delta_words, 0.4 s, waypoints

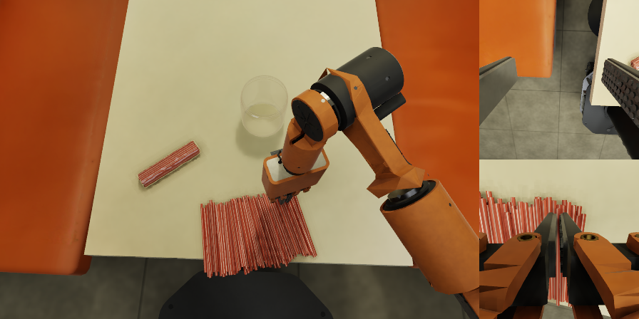R 62 617 151, 0 100 0, 95 0 31, 2. L -407 414 247, -3 100 0, 100 3 -3, 73. Camera 639, -3 94 34, 100 3 0

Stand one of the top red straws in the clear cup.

R up 2 near 1 tipaway 4 tipleft 1 close 2
